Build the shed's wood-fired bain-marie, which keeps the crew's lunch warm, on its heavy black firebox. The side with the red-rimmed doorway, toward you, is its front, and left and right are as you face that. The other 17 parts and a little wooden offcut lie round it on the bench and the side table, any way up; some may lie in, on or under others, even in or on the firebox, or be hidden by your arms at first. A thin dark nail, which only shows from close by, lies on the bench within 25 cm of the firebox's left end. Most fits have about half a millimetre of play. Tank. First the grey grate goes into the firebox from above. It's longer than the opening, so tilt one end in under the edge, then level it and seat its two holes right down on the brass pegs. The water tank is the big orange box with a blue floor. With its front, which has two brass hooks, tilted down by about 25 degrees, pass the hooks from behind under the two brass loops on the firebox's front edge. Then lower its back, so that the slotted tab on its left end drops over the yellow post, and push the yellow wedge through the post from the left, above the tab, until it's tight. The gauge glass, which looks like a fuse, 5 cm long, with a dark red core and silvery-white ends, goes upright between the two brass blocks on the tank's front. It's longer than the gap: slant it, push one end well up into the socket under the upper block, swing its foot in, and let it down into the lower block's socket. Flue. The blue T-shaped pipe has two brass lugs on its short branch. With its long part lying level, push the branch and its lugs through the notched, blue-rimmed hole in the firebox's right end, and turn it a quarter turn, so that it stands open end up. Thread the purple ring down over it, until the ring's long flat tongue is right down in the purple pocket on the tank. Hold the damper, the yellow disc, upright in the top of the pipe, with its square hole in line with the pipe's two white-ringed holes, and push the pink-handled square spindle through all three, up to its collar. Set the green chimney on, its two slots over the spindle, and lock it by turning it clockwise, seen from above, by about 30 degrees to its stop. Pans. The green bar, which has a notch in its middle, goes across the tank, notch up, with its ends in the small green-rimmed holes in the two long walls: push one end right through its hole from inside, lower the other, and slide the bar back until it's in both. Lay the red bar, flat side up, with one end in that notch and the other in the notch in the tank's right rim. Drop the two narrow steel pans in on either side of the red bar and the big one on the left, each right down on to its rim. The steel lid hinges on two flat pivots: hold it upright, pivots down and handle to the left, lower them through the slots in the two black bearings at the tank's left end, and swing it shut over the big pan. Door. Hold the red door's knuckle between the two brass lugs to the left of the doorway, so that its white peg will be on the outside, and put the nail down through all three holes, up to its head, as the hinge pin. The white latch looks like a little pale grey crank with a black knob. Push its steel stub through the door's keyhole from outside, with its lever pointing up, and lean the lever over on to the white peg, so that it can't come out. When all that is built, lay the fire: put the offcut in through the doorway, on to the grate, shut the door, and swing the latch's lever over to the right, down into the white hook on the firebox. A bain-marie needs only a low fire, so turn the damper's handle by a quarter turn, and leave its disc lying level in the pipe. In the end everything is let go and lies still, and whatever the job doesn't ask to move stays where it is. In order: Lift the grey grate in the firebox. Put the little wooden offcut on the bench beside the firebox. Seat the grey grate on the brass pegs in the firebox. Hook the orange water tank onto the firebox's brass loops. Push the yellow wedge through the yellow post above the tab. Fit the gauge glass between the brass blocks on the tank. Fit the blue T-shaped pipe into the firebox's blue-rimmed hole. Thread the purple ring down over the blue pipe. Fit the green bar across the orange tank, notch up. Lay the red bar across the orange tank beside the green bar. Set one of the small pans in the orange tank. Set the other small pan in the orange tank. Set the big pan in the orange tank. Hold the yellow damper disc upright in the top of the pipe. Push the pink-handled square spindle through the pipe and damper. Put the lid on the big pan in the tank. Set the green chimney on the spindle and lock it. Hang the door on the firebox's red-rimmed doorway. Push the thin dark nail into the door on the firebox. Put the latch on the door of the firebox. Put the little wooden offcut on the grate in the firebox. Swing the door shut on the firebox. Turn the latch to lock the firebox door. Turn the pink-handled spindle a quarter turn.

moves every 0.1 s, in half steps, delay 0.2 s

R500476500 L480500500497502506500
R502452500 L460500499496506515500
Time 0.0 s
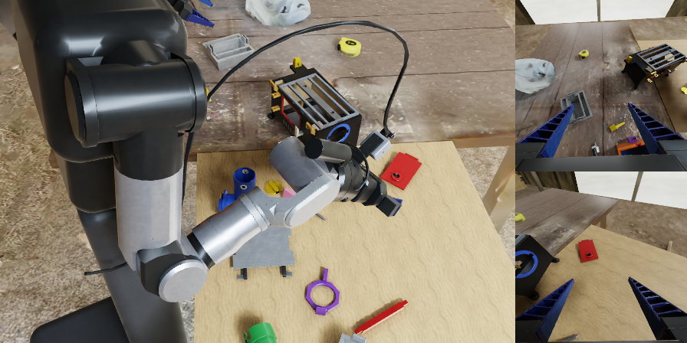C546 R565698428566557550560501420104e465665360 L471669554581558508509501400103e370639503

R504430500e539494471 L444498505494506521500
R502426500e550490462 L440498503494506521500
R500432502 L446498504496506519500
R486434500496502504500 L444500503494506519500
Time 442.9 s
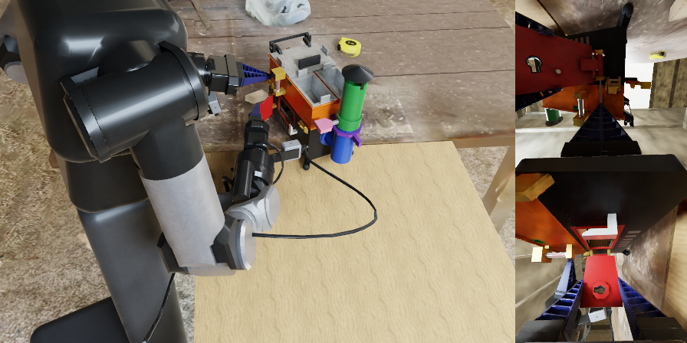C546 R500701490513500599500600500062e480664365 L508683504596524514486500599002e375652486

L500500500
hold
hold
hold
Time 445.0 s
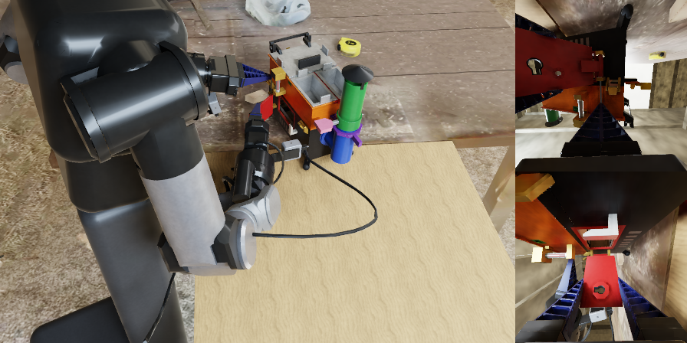C546 R500701490513500599500600500062e481664365 L508684504596524514486500599002e376653486

L502506500
L502506500
L502506500
L502506500
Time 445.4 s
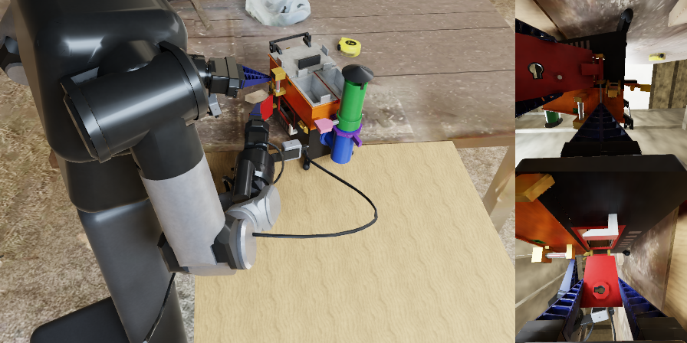C546 R500701490513500599500600500062e481664365 L508685504596524514485501599002e376653486

L502508500
L502508500
L502508500
L502506500
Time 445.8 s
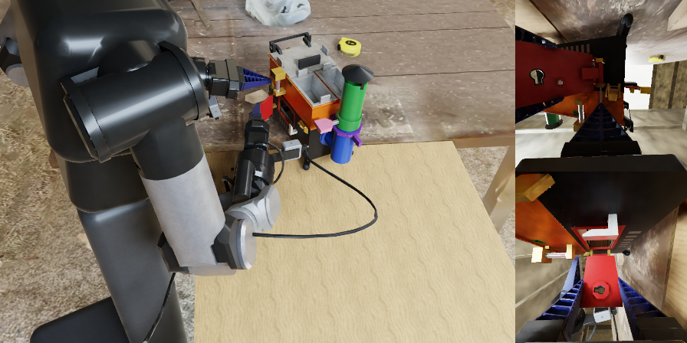C546 R500701490513500599500600500062e481664365 L508687504596525514485501599002e376654485

L502506500
L502508500
L502508500
L502506500
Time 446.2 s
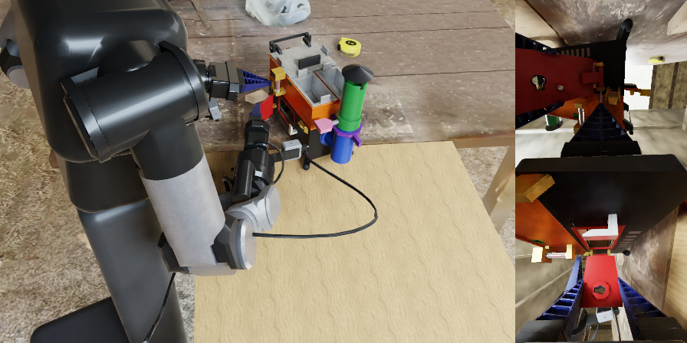C546 R500701490513500599500600500062e481664365 L508688504596525514485501599002e377654484

hold
hold
hold
hold
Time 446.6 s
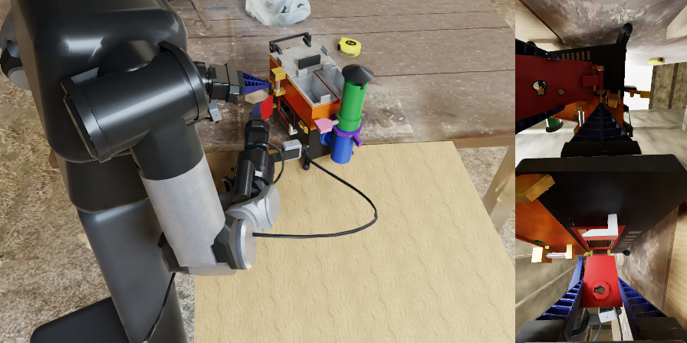C546 R500701490513500599500600500062e481664365 L508690504596525514485501599002e377654483

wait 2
L502502502
L502504502
L502506502
L502506502
L502506502
L502504500
